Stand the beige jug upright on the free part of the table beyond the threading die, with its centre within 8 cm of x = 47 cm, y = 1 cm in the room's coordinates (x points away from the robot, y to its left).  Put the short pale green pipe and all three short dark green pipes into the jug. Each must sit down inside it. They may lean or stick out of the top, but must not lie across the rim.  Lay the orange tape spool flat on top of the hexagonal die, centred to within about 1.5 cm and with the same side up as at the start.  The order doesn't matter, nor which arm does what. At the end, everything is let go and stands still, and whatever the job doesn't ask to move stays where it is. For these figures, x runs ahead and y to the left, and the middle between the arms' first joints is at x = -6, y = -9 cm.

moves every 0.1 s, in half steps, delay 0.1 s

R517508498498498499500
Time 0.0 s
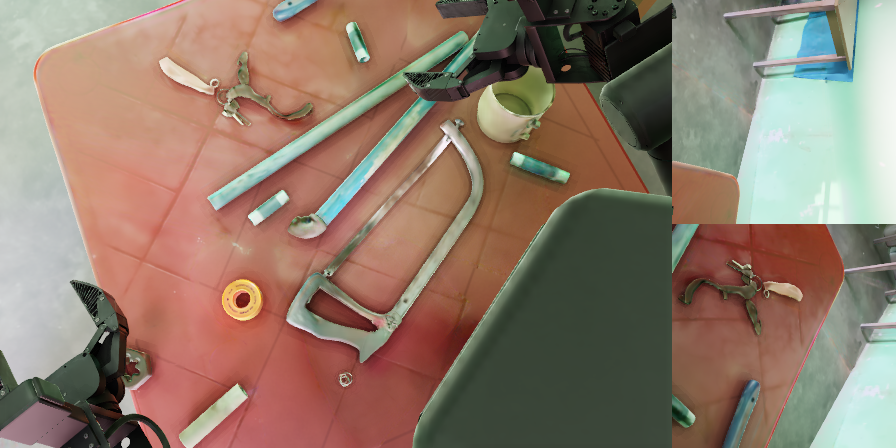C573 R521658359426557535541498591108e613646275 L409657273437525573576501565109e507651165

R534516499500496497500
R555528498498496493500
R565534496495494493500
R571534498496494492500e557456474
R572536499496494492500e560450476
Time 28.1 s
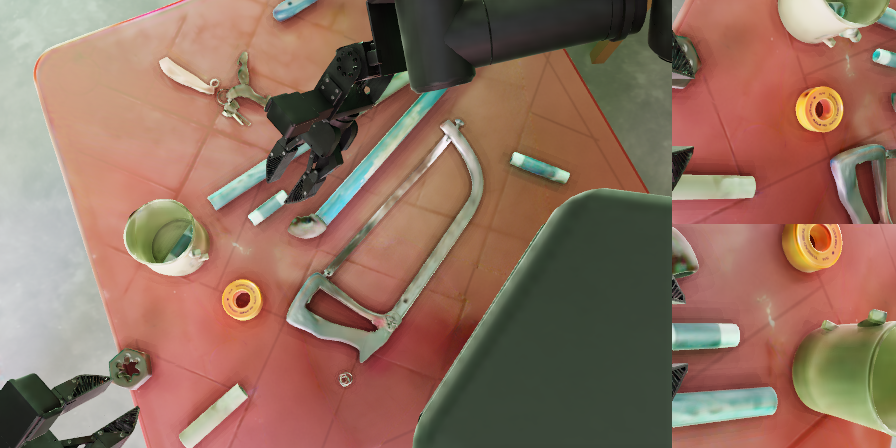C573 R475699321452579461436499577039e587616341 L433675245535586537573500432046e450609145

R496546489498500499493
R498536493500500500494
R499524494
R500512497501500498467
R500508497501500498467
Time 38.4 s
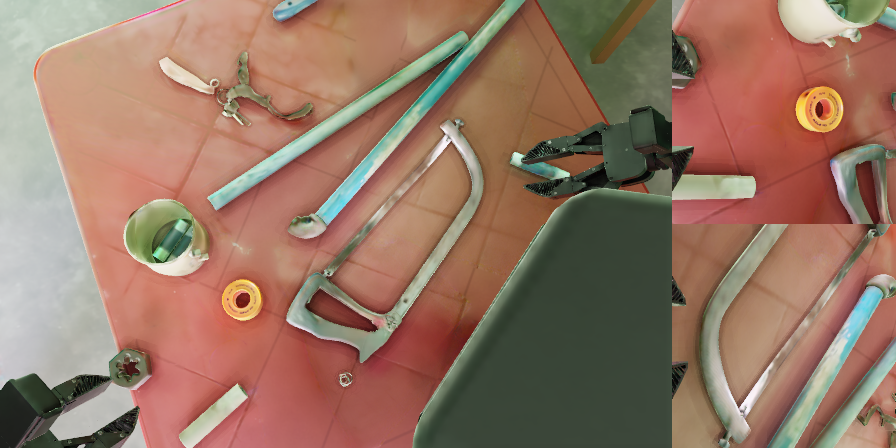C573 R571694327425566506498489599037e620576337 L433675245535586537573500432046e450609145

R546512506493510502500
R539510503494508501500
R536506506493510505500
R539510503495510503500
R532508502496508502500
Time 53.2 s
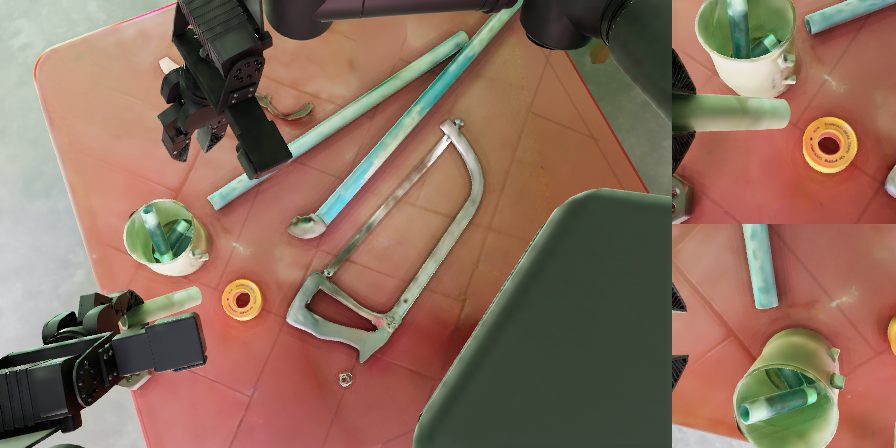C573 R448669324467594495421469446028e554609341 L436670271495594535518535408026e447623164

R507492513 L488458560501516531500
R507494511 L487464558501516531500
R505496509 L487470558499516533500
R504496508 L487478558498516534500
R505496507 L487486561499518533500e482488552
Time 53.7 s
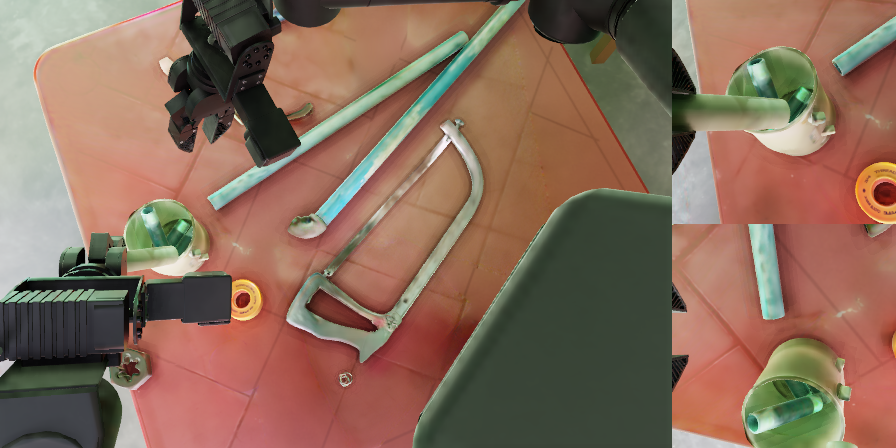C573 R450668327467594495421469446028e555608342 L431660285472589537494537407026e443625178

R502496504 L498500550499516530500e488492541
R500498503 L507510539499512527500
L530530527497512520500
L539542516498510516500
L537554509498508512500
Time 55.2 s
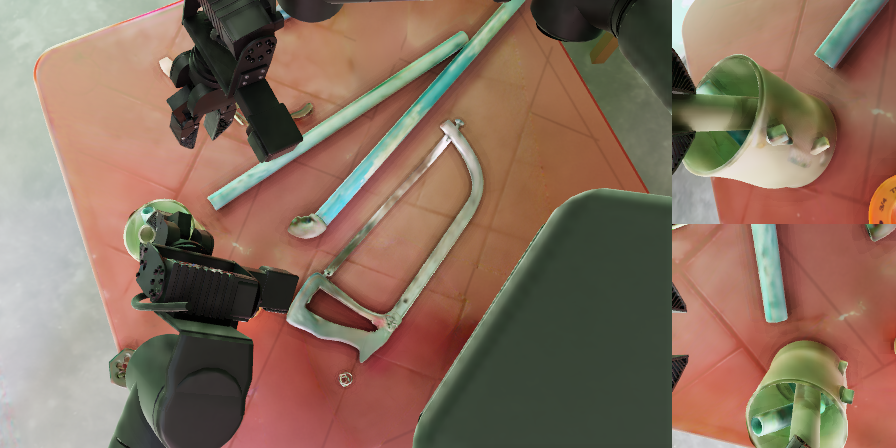C573 R451667328466594495421469446028e556608343 L437676297452577542470530410026e447631186

L504516501
L504514501
L504510501500502500514
L502506501500502500507
hold
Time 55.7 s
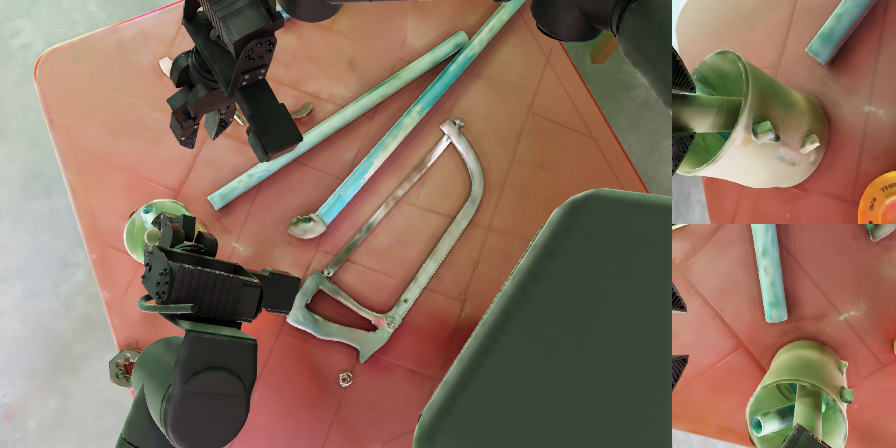C573 R451667328466594495421469446028e556608343 L437679297452577542469530410030e448632186

hold
hold
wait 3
L501484498
L501468498500498497500
L505454497503492490500
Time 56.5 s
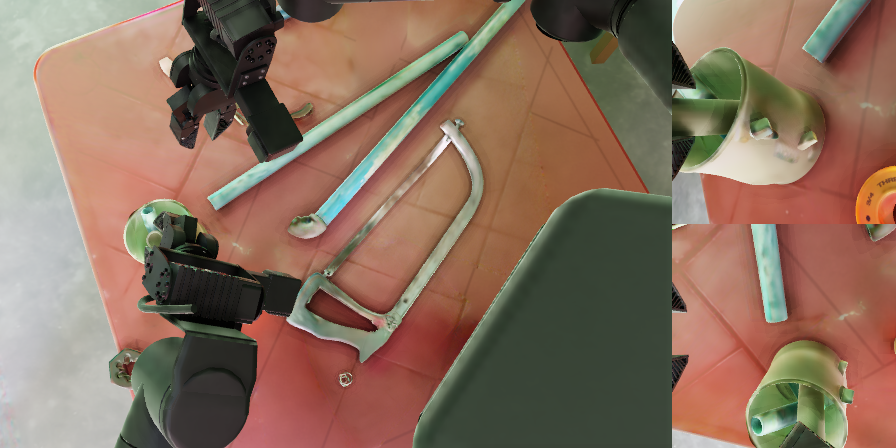C573 R451667328466594495421469446028e556608343 L438678296453578541469530410033e448632186

L509452495504488483500
L513466490504482475507
L516480490504480470507
L523494487502480468511
L521496486502478468507
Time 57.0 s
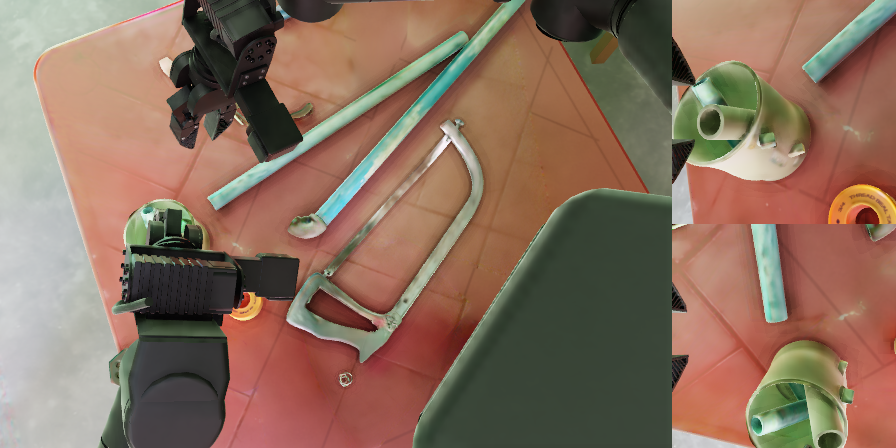C573 R451667328466594495421469446028e556608343 L441671293464586537488535407039e448632187

L524500486503478467509
L521498486503478467506
L521500486503478467509e499500494
L521500486503478467507e496496492
L518498484502480468509
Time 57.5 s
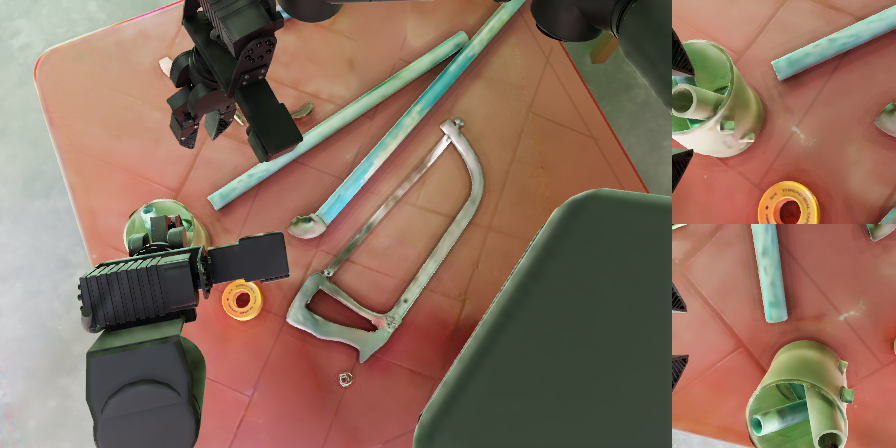C573 R451667328466594495421469446028e556608343 L448672290485593533518536408051e450634186

L518498484502480468506
L518500484502478468509
L522500485502478468506
L524500486502478466509e500496484
L522500485502478466506e495492481
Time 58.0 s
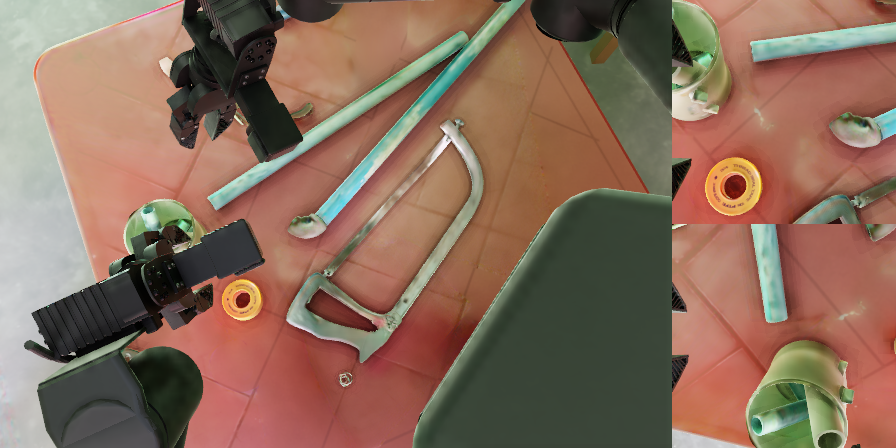C573 R451667328466594495421469446028e556608343 L454672285507594534544528415062e452636183

L514498483501478470509
L520500485502478468507
L518504487502478468509
L521506486502480468506e514508476
L517522488503482474507e517508472
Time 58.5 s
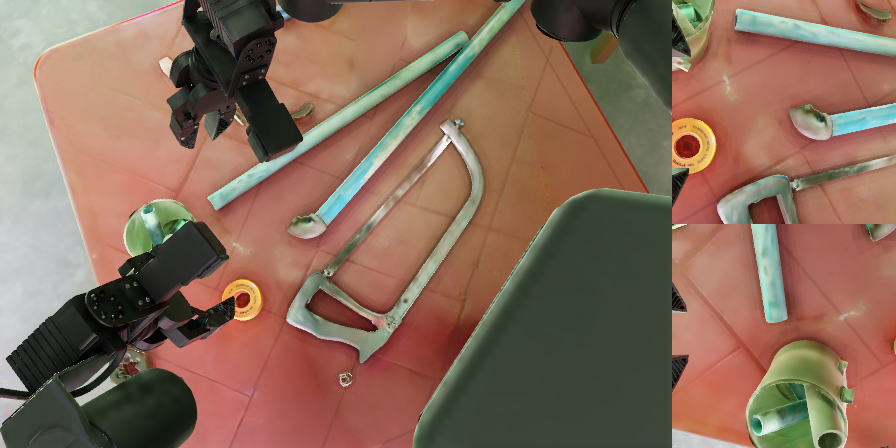C573 R451667328466594495421469446028e556608343 L459673281527588538565512425074e455638178

L510538487502484478505
L510556487499488482500
L508560493500492487500
L505540497501496493500
L502534497
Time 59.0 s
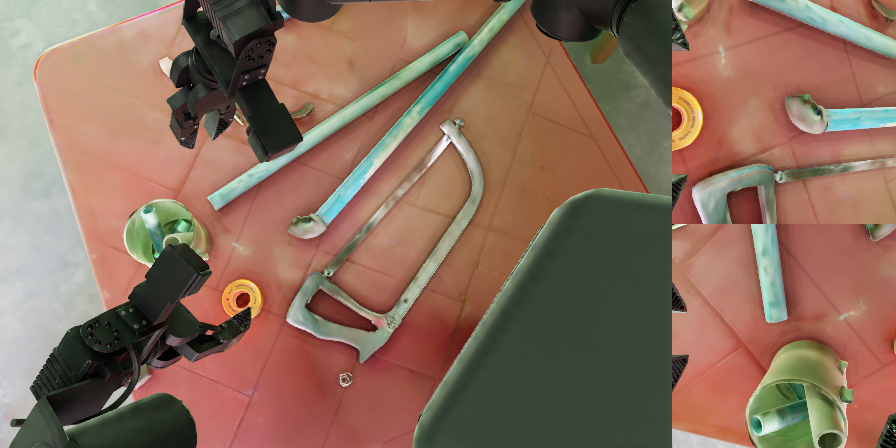C573 R451667328466594495421469446028e556608343 L462684279536583542574502433079e461641173

L500534500500498497500
L504534498
L503526500
L503516500
L504514501500498497500
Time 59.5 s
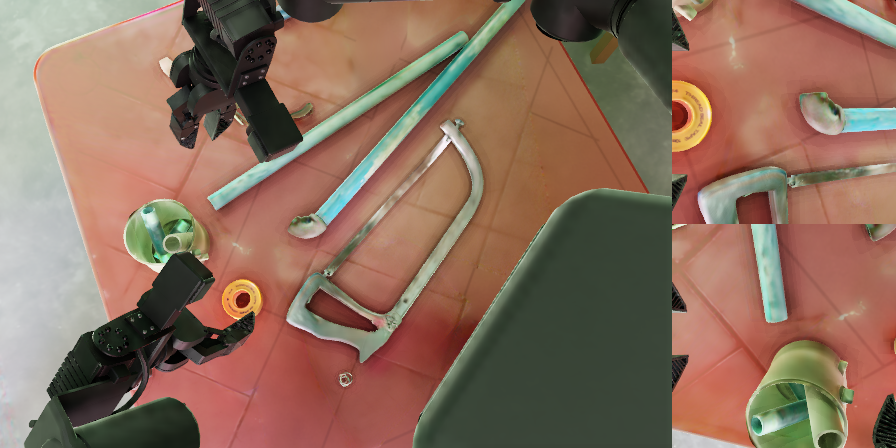C573 R451667328466594495421469446028e556608343 L462692279537583543575501433079e464642172

L504514501
L504514501
L502514501
L502514501
L504514501
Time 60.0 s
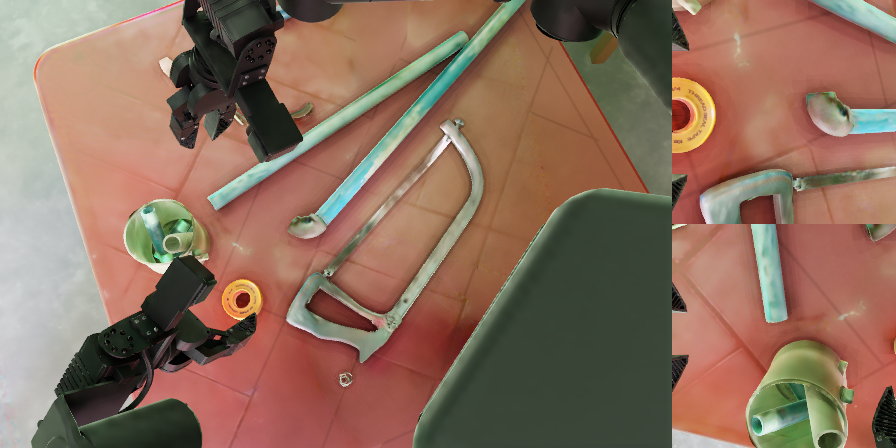C573 R451667328466594495421469446028e556608343 L462695279537582543575501434079e465643172

L504508501
L504502501
hold
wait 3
L508514506
L513530510501500498500
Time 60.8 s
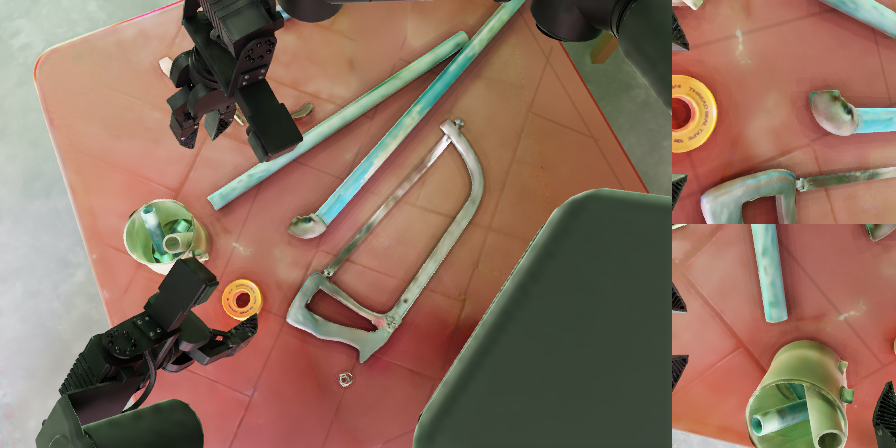C573 R451667328466594495421469446028e556608343 L462697279537582543575500434079e466643172

L514540508501500498489
L511540509498500499489
L508530506498500499491
L503518505
L500510503500500500463
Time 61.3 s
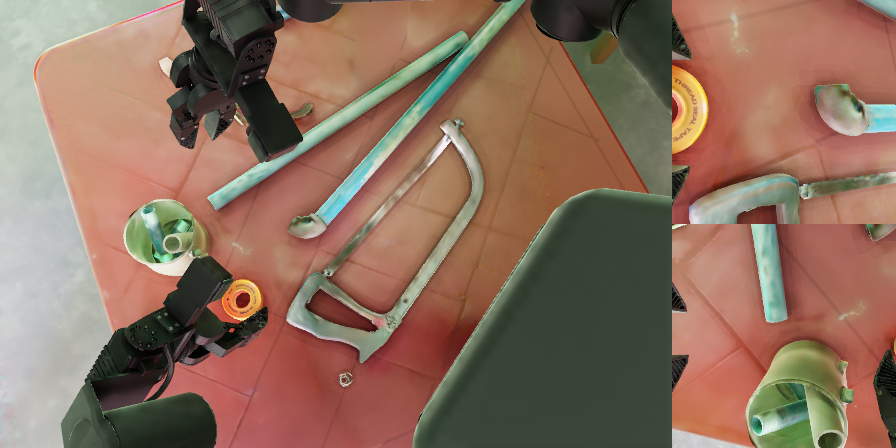C573 R451667328466594495421469446028e556608343 L465705281538582543575500434069e468645174

L502506501500500500464
L500500500500500500472
L500498500500500500476
L500486500500500500476
L498474499500500500476
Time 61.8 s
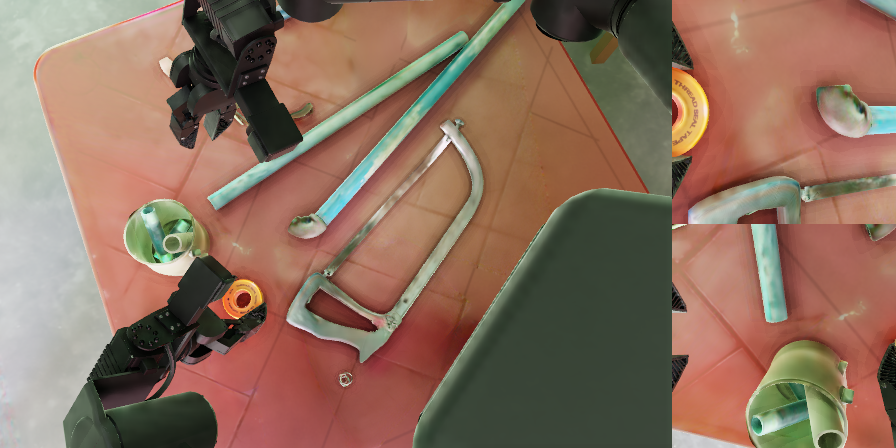C573 R451667328466594495421469446028e556608343 L465706282538582543575500434058e468645174

L496456499
L492444501
L493462502
L493486502
L494498498
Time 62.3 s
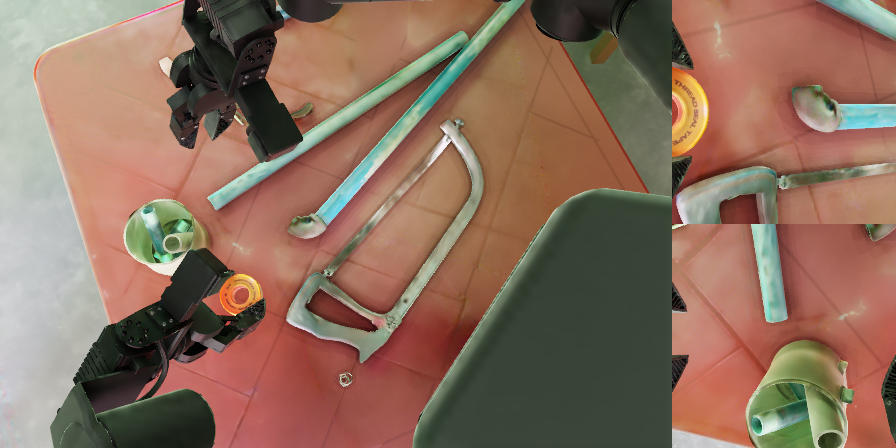C573 R451667328466594495421469446028e556608343 L466697282539581543575500434058e467644174

L494498498
L494498498
L494498498
L496500499
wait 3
L482498491
L467498481
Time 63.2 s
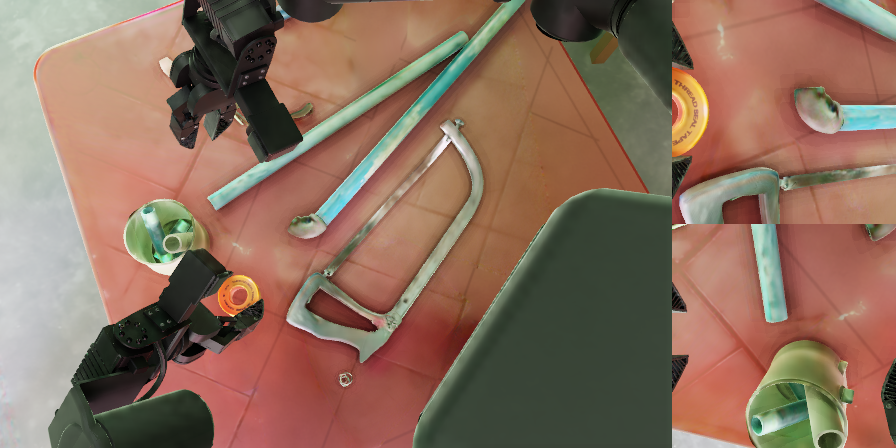C573 R451667328466594495421469446028e556608343 L465697281538582543575500434058e466644173

L450498470
L445498464
L440500460
L440500460
L440500460
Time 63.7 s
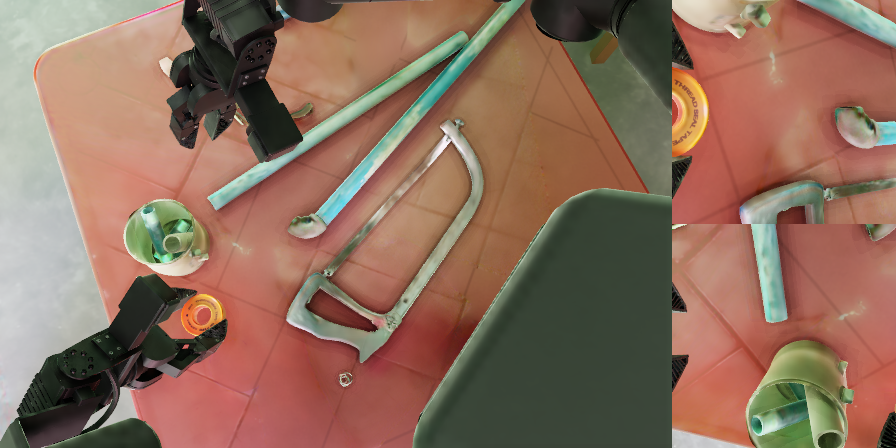C573 R451667328466594495421469446028e556608343 L451696273538582543575500434058e462640168

L439498461
L439498461
L439498461
L440498463
L448498469
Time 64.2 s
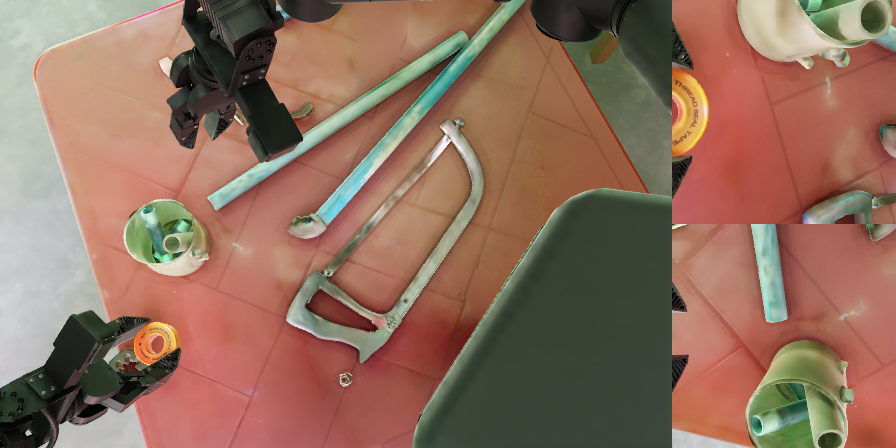C573 R451667328466594495421469446028e556608343 L436695263538582543575500434058e459635164

L462498477
L471504482
L476508486
L480510487
L485506490
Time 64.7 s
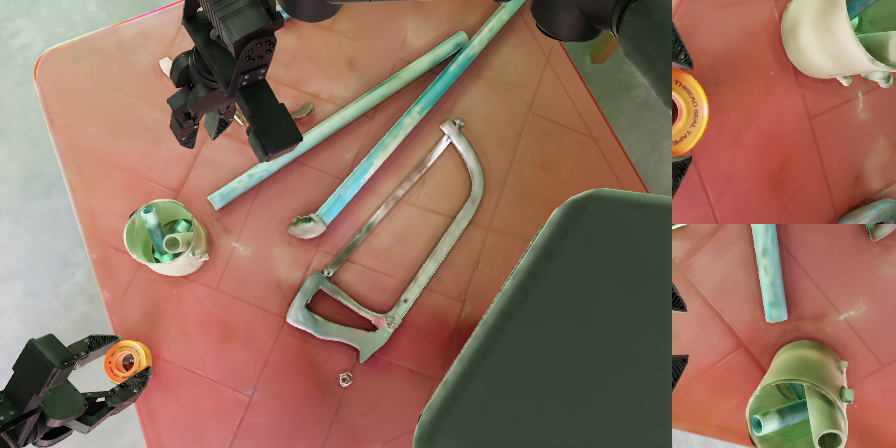C573 R451667328466594495421469446028e556608343 L427696258538582543575500434058e456633163

L491510495
L496512499
L500514500
L504516501
L504514501
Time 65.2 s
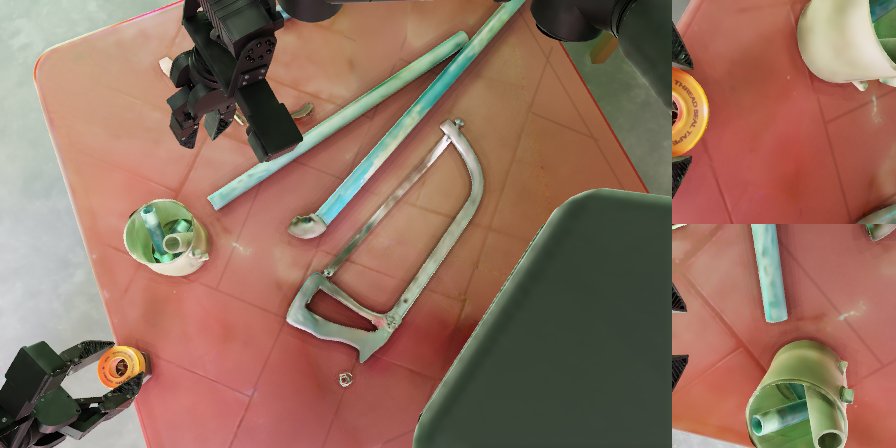C573 R451667328466594495421469446028e556608343 L425698256538582543575500434058e456633164

L504508501500500500520
L503504502500500500520
L506502502500500500518
L504502501500500500508
L504502501
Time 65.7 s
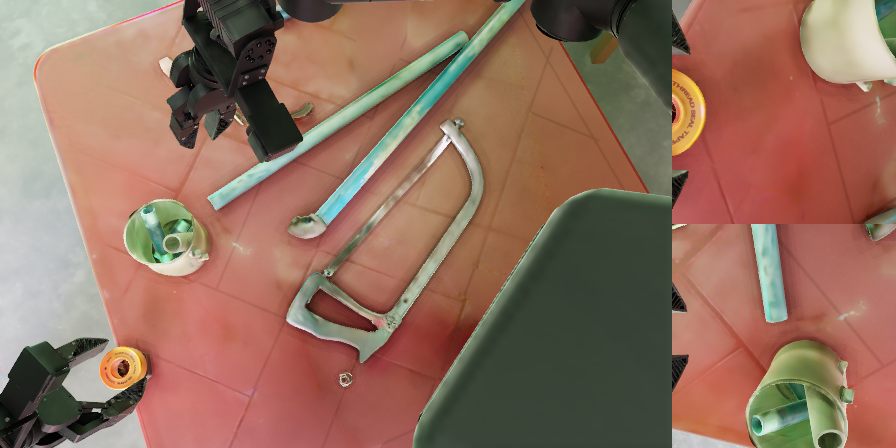C573 R451667328466594495421469446028e556608343 L425699257537582543576500435076e456633164

L503504500
L503504500
hold
hold
hold
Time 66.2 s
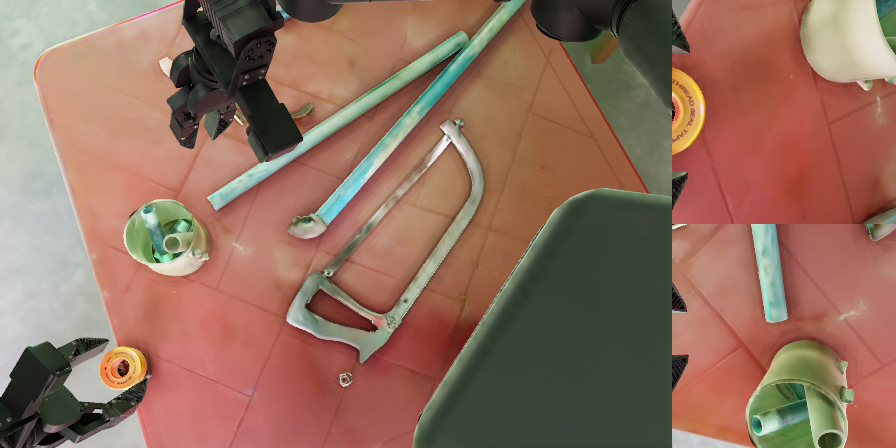C573 R451667328466594495421469446028e556608343 L425700257537582543576500435077e456633163

hold
L500476497
L496454492
L491436480
L494434469
L499444456
L504452447
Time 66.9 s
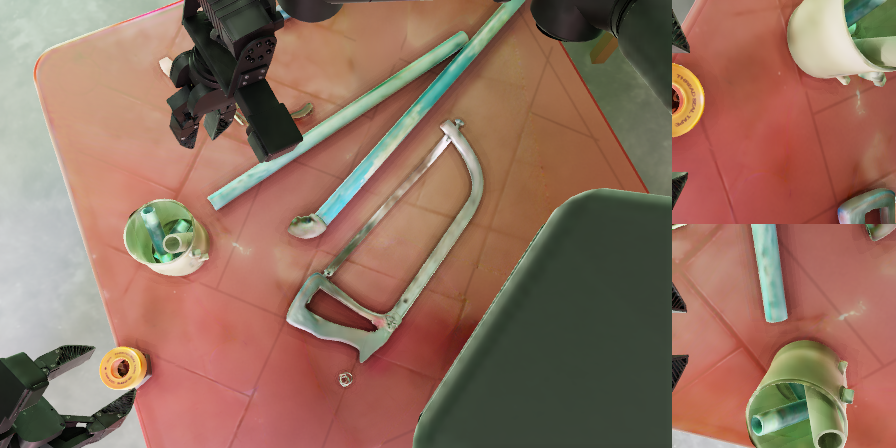C573 R451667328466594495421469446028e556608343 L425688252538582544575500434077e455629158

L504464450
L502470458
L502484476
L500494490
hold
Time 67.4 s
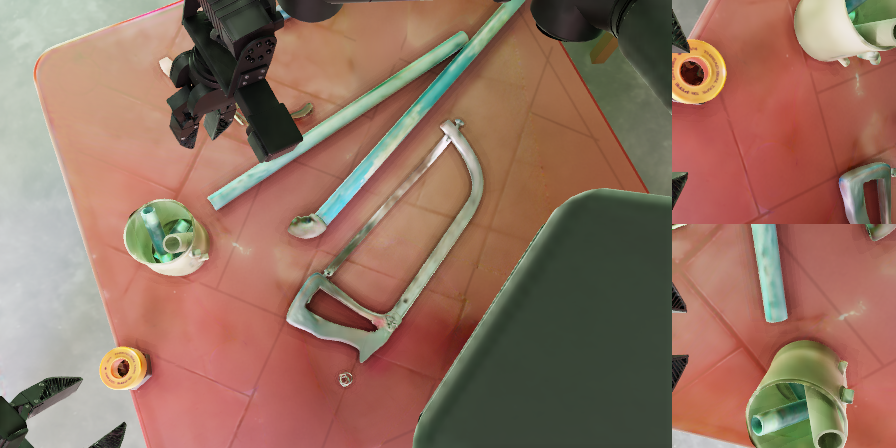C573 R451667328466594495421469446028e556608343 L426681243537582543575500434077e457623149

hold
L496496499
L497496500
L498498499
hold
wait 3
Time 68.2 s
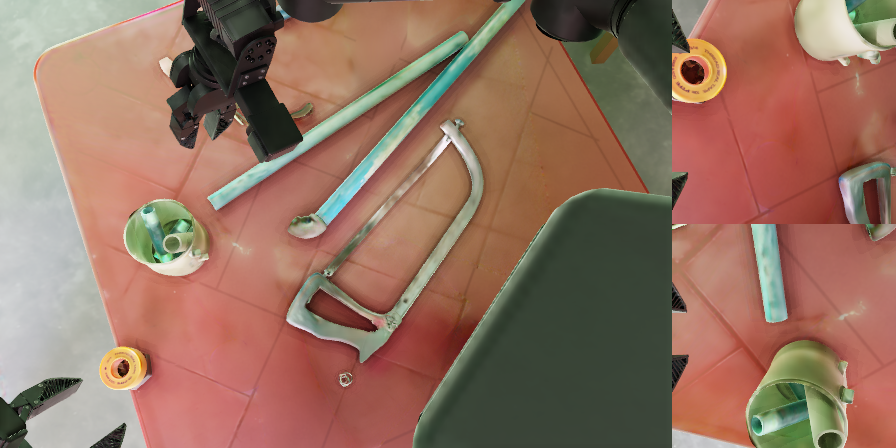C573 R451667328466594495421469446028e556608343 L426680243537582543576500435077e457623149

hold
hold
hold
hold
hold
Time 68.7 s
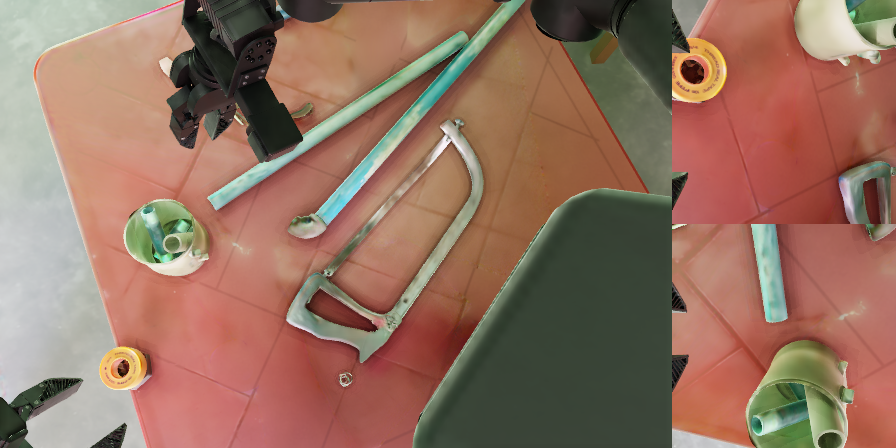C573 R451667328466594495421469446028e556608343 L426680243537582543576500435077e457623149

hold
hold
hold
hold
hold
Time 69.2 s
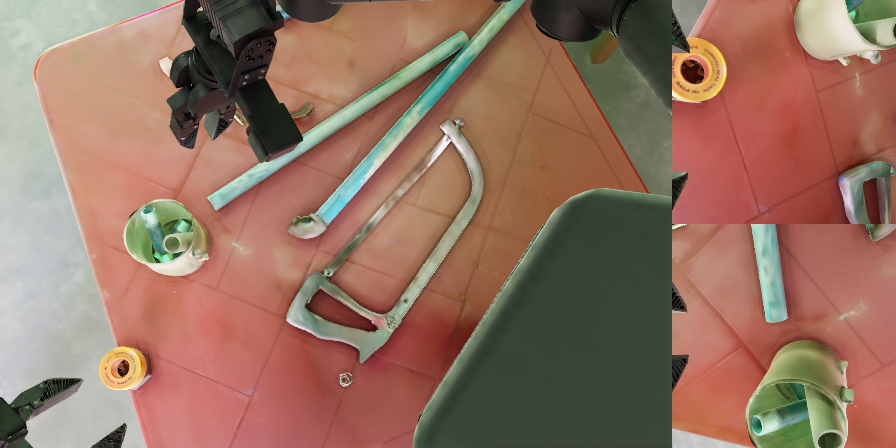C573 R451667328466594495421469446028e556608343 L426680243537582543576500435077e457623149

done
